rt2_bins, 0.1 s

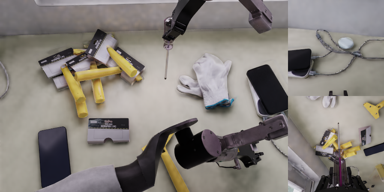R 510 -55 294, 7 34 -94, -95 32 4, 29. L 298 -275 45, 12 -74 -66, -99 -17 1, 26. Camera 115 30 837, 41 -3 -91, -7 -100 0

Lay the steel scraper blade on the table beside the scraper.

0 128 128 128 128 128 128 255 126 125 126 128 129 128 173
